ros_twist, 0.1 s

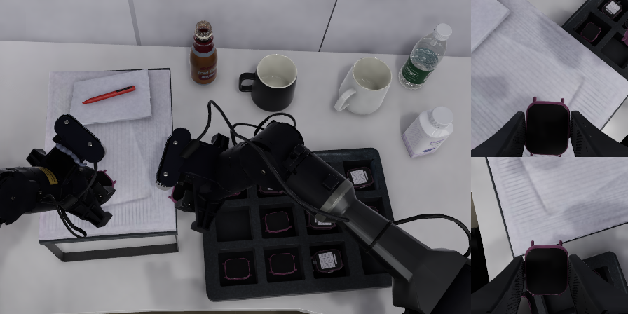R 253 56 208, 8 48 -87, 98 -20 -2, 38. L 259 191 213, 39 -32 -86, -66 -75 -2, 38. Camera -14 21 933, 41 -5 -91, 1 -100 6

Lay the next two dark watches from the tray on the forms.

right_twist: {linear: {x: 0.002, y: 0.027, z: 0.008}, angular: {x: 0.03, y: -0.03, z: 0.00}}
right_gripper: {position: 0.027}
left_twist: {linear: {x: -0.002, y: 0.020, z: 0.003}, angular: {x: -0.03, y: -0.01, z: 0.07}}
left_gripper: {position: 0.028}
